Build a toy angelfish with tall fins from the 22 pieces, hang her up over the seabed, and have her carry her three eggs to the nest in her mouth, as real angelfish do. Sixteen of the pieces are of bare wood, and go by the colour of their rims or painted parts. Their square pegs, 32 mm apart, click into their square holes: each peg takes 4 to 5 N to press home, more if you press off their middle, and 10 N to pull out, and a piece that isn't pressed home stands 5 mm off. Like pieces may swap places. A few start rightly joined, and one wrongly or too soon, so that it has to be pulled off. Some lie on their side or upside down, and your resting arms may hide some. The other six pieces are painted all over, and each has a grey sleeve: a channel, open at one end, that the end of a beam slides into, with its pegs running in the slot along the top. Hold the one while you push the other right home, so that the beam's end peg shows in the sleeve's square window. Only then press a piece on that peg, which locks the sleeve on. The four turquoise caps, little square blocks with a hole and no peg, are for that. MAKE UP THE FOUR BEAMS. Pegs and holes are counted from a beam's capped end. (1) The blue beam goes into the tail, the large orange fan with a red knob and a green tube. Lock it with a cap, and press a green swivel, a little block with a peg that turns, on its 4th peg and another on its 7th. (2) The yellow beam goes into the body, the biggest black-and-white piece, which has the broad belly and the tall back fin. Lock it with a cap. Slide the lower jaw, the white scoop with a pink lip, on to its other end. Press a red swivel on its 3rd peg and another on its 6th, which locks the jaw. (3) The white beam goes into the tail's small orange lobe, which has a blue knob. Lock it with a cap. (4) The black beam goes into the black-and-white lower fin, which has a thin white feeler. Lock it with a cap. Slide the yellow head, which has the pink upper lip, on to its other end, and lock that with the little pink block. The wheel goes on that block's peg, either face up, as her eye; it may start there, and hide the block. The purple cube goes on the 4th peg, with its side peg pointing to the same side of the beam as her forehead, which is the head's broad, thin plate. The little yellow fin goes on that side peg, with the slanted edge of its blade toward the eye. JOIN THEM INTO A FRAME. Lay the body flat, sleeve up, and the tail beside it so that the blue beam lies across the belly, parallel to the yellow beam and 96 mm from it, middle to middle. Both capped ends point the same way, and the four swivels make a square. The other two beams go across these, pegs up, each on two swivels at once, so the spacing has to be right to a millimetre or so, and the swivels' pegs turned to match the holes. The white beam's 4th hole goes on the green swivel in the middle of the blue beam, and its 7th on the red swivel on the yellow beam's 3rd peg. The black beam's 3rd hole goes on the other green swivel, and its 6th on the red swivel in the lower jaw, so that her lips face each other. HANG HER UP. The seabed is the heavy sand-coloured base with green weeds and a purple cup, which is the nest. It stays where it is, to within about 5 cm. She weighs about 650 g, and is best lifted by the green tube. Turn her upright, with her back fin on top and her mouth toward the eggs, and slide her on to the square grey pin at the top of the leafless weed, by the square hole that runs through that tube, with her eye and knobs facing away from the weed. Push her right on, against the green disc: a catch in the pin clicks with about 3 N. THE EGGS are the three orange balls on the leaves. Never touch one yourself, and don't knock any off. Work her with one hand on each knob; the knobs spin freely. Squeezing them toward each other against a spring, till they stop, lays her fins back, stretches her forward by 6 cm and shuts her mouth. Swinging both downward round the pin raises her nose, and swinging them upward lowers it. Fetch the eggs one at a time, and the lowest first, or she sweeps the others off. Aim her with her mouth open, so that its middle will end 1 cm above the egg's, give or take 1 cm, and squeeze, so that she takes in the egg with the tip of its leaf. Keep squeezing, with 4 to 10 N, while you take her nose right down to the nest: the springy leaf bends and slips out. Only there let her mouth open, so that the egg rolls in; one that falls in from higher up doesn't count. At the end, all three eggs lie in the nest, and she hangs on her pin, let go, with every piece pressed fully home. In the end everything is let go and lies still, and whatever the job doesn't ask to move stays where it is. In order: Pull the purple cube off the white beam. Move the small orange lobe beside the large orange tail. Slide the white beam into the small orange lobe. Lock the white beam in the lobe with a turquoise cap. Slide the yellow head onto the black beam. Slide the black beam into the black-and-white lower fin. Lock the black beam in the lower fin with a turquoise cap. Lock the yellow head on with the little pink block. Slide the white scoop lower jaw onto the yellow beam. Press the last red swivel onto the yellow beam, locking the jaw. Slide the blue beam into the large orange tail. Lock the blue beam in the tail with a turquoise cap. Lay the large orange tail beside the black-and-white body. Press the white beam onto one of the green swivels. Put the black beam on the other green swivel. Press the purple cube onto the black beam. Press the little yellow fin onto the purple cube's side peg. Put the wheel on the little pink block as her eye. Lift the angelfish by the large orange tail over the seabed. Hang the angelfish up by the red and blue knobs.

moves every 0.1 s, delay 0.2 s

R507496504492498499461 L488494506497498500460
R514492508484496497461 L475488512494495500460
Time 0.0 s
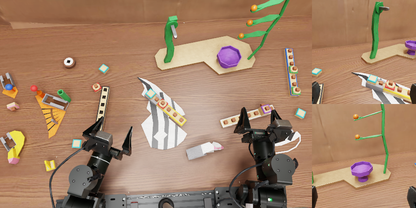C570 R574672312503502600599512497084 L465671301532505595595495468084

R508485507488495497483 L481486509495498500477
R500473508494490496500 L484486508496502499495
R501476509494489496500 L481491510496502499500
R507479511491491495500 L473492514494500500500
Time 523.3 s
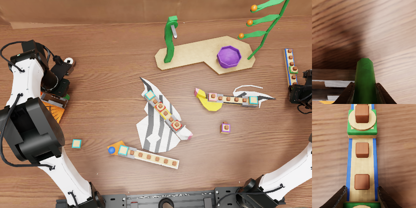C570 R635720351502573568600504492031 L406698339498599511595505470022

R509415509507500493490 L503432503506498503490
R511419512509500492490 L503444504506498503490
R514431516511500490490 L500459510509498504490
R505436505508500493490 L507456504507498503490
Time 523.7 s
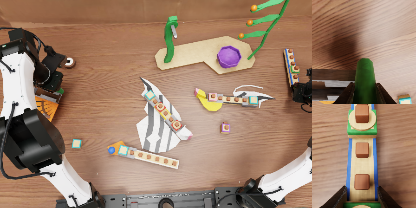C570 R635709350502574568600505492031 L407685338498599512596505472022

R497431494505500496490 L515440499505498502490
R490419483506500495490 L527432499506498502490
R497425492509499492490 L523450504508499503490
R491430486509499492490 L530458500507499502490
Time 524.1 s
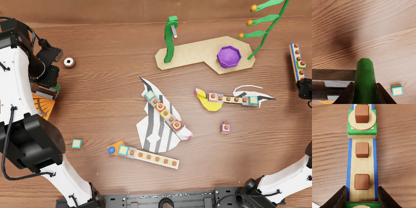C570 R632696346502574567599505491031 L411673337498599512596505473022

R482457476506499495490 L534467492505498501490
R476470468504499496490 L539470492506497502490
R474480465504499497490 L542475490507497501490
R480484475503499498490 L532480489506497501490
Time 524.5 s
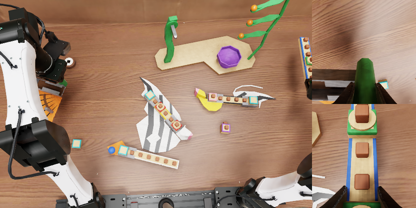C570 R628686339505572570600502491031 L421669336500599510596503473022

R479487474503499498490 L529482490506497501490
R477488471503499498490 L532483490505497501490
R474489466503499498490 L538483490505497501490
R480487475503499498490 L530482492506497501490
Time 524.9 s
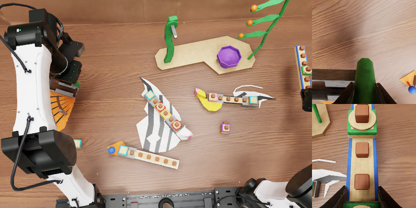C570 R621687327504572569600503491031 L434668333501600510596501474022

R478487476503497498490 L530482491507496501490
R475488473503497498490 L533483490506496501490
R470489468503496497490 L539483488506496501490
R479486481504497497490 L528483491506497501490
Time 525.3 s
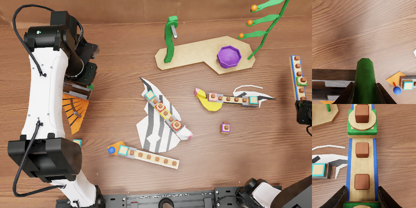C570 R615687318503573568600503491031 L444668332502599510597501475022

R482488486504492497490 L526484491506496500490
R481491487503487498490 L531484490506496500490
R476493484503483498490 L538485488505496500490
R474489488505481496490 L542484488506497499490
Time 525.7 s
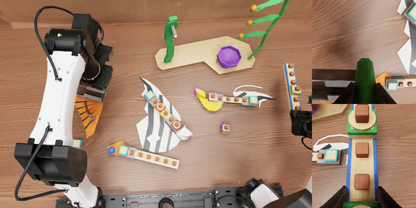C570 R608686310498573568600504498031 L457667329503599510597499476022

R472488489506479496490 L540484488506496499490
R472489490506479496490 L538484488505495499490
R472489492506479496490 L539484488505495499490
R471488494507479495490 L540484488505495499490
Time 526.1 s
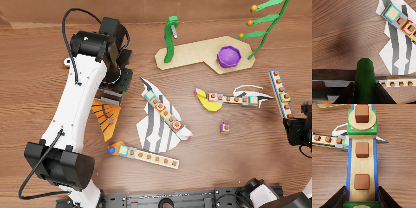C570 R600686305485573566599506515031 L472667326505599509597498476022

R471488494507479495490 L540484490505495499490
R470488496507479496490 L540485492505495498490
R469489497507479496490 L540489493504495499490
R471488499507480496490 L538493493503495499490
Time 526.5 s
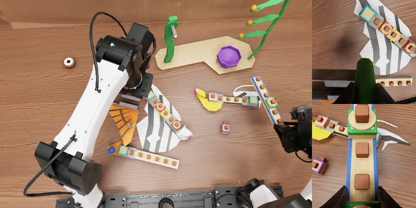C570 R593686301474573563595507532031 L485665323507599511597496477022

R464488501507477496490 L535501494501495500490
R459489503506475497490 L531506495501495501490
R456489505506474498490 L519510497499495503490
R455489506506474498490 L510512500498496504490
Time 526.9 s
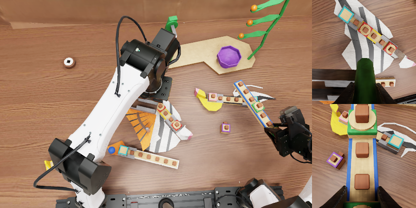C570 R583686300461572557586505551031 L497668319507599509598495479022

R455489506506474499490 L503511504498497505490
R456489506505474500490 L501512503498499505490
R456489506504475501490 L501511504499500505490
R457489507504475501490 L500511502500500504490
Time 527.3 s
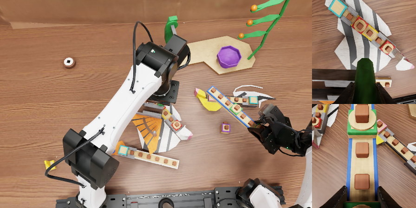C570 R567686301445572543564504577031 L500675319503600502598497482022

R472487503505476501490 L500506502501500503490
R486486498505476501490 L499502500501500503490
R501492497507474500490 L499500501502500503490
R510499498510472499490 L499499501502500503490
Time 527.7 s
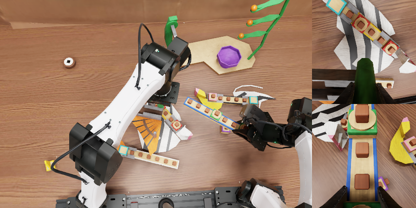C570 R559687299436572526546510588031 L500677319502600500598498482022

R503499504512477499490 L499499501502500502490
R493496508512483498490 L499499501502500502490
R486491510510490497490 L499499501502500502490
R485490511508494498490 L499499501502500502490
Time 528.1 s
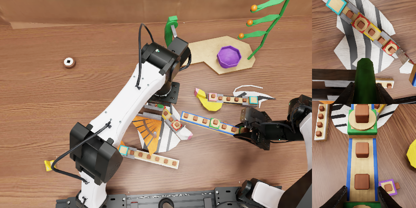C570 R560689297429570512525509596031 L500678319502600500598498482022

R486489509505498499490 L499499501502500502490
R490489507504500500490 L499499501502500502490
R490488506504501500490 L499499501502500502490
R489489505504501501490 L499499501502500502490
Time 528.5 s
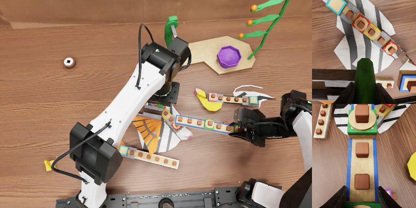C570 R556690299430571510519505598031 L500678319502600500598498482022

R487489504503501501490 L499499501502500502490
R487490503
R487491502
R490491501
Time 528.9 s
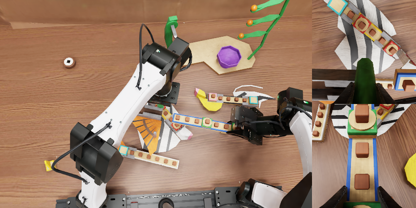C570 R554689300431571512519503598031 L499678319500600500598500482022

R492491500
R493492499502501502490
R493492499502500502490
R493491499503500502490
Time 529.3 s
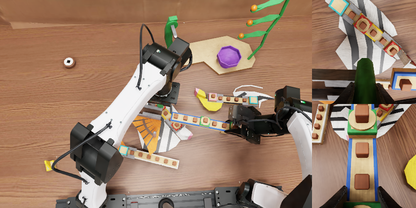C570 R553689301431571512521504598031 L499678319500600501598501482022

R493492499503500502490
R493492499503500502490
R493492499503500502490
R494492499503500502490
R494492499503500502490
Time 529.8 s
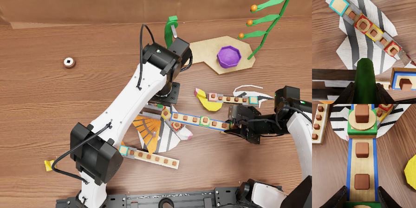C570 R553689301431571512521504598031 L499678319499600501598501482022

R494492499502500502490
R494492499503500502490
R494492499503500502490
R494492499502500502490
R494492499503500502490
R494491499503500502490
R494492499503500502490
R494491499503500502490
R494492499502500502490
R494492499503500502490
R494492499503500502490
R494492499502500502490
R494492499502500502490
R494491499503500502490
R494491499503500502490
R494492499503500502490
R494492499503500502490
R490491500503499502490
R486491501503499502490
R484490501502499502490
R485490500
R486490500
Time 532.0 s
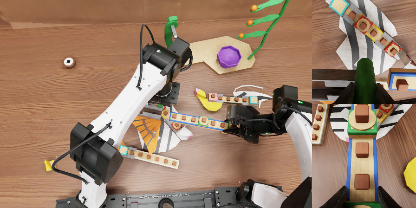C570 R551689301431572511519503598031 L499678319499600501598501482022

R486490501502500502490
R487490500
R490491499
R492491499
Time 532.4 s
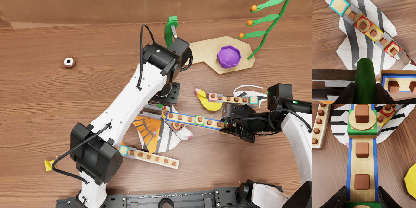C570 R548688302431572511518503598031 L499678319499600501598501482022

R494492499
R494492498503500501490
R494492498503500501490
R494492498503500501490
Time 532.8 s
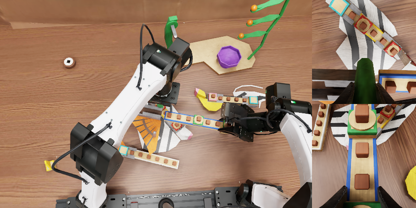C570 R548688302431572511519504598031 L499678319499600501598501482022

R495492498
R495493498
R495493498
R495493498
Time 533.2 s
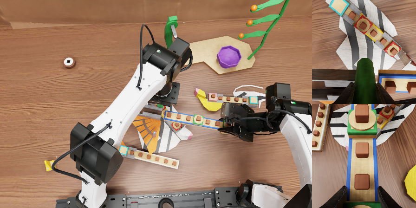C570 R548688302431572511519503598031 L499678319499600501598501482022

R495493498
R495493498
R495494498
R497496499
R498498500
R498498500
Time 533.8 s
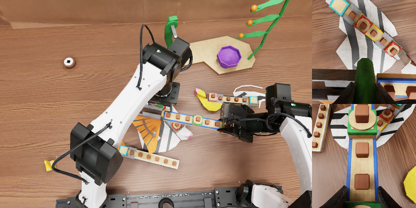C570 R547687301431571513519501598031 L499678319499600501598501482022

R498498500
R498498500
R498498500
R498498500
R499499500
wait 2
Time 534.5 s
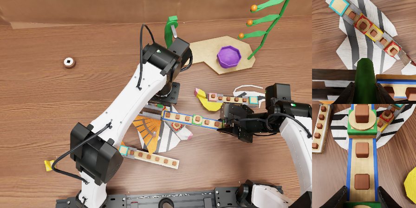C570 R546686301431571513519501598031 L499678319499600501598501482022

R501499500
R502499501501501499490
R502499501
R502499501
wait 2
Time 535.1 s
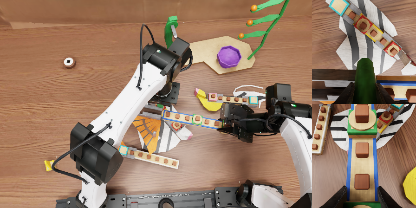C570 R546686302431571514519500598031 L499678319499600501598501482022

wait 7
R501501499
R500501499499501500490
hold
hold
hold
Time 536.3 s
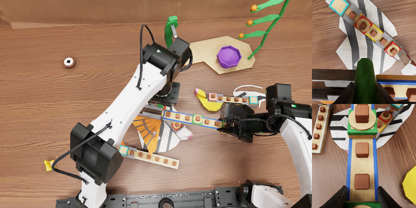C570 R547686302431571514520501598031 L499678319499600501598501482022

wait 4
R499500500
R498500499
R499500499
hold
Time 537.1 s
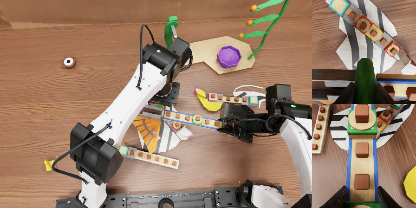C570 R547686301431571514521501598031 L499678319499600501598501482022

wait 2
R498500499500499500490
R497500499
R497500499
R497500499
R498500499
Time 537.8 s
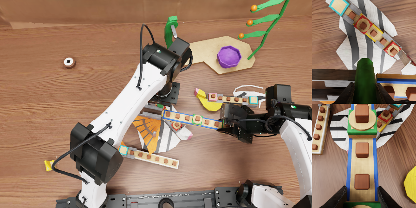C570 R546686301431571514521501598031 L499678319499600501598501482022

hold
hold
hold
hold
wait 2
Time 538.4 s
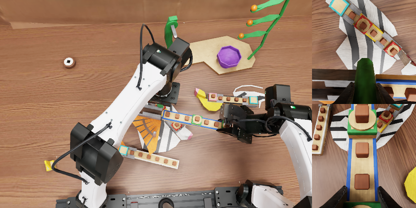C570 R546686301431571514521501598031 L499678319499600501598501482022

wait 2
R497500501
R494500502
R492500503499500500490
R492500502
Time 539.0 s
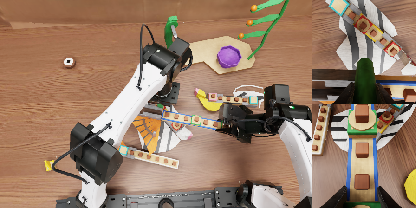C570 R545686301431571514520500598031 L499678319499600501598501482022

R494500501
R493500501497500501490 L503500498
R491500502 L504500497
R492500502 L504500497
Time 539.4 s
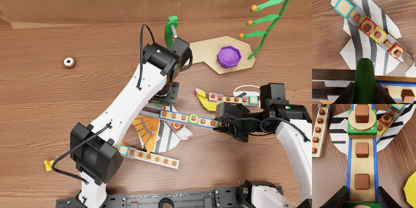C570 R543686302431572514520501598031 L498678320497600503598504482022

R494500501 L506500496498499497490
R496500500 L507500495497499496490
R496500500 L507500495497499496490
R497500501 L508500495497499496490
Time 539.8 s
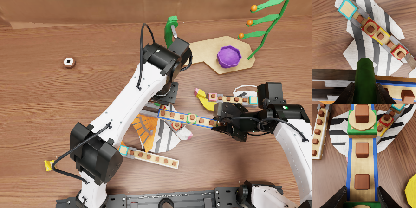C570 R542686302432572513521502598031 L497678321495600504598506481022

R497500501 L508500495497499496490
R497500501 L508500495497499496490
R497500501 L508500495497499496490
R497500501 L508500495497499495490
R497500501 L508500495497499495490
R497500501 L508500495497499496490
R498499500 L508500495497499496490
R498499500 L509500495497499495490
L510500496498499495490
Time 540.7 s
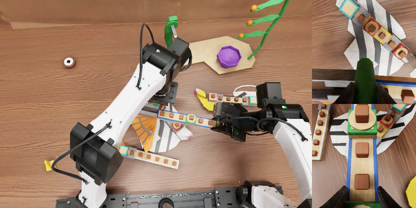C570 R541686302431571512520503598031 L496678321494600504598507481022

L510500496498499495490
L510500496498499495490
L510500496498499495490
L510500496498499495490
L510500496498499495490
L509500496498499495490
L509500496497499495490
L507500496498499495490
L505500497498499495490
L502500498498499495490
R500498501 L500499499498500495490
R500498501 L499498499499500496490
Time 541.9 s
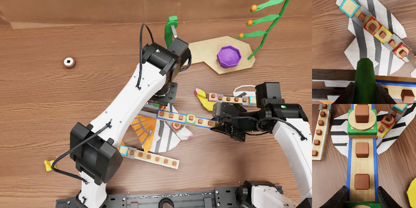C570 R541687302431572512520503598031 L496678320495600502598505482022

R500498501 L497498500499501497490
R500498501 L497498500
R500498502 L498498500
R500498502 L498498500
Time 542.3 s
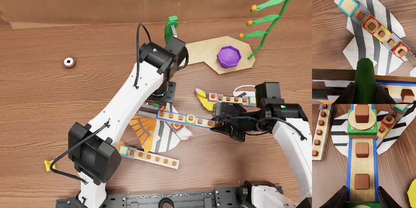C570 R541687302431572512520503598031 L496678320497600501598503482022

R500498501 L498498500
R501498501 L498498500
R501498501 L498498500
R501498502 L499498500
R501498502
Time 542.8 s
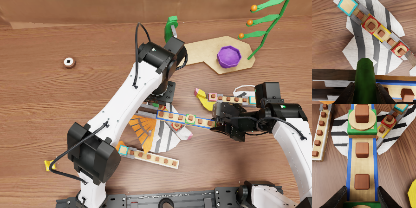C570 R541687302431571511520503598031 L496678320498600501598502482022

R501498502
R502498502
R502498502
R502498502
R502498502
R501498502 L497500501
R501498502 L495500502
R501499501 L496501501
R501500501501501501490 L496501501
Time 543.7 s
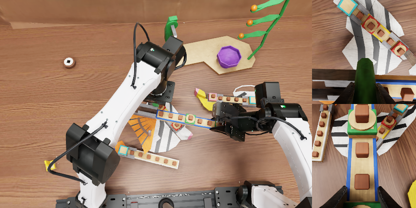C570 R541686302430571512520503598031 L495677320499600501598501482022

L497501501
R501501501501501502490 L497502501
L497502501
L497501501
L497502501
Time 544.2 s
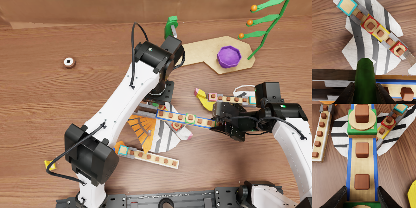C570 R541686302430571512520503598031 L495677320500600501598500483022

L497502501
L497502500
L497502500
L497503500
L497503500
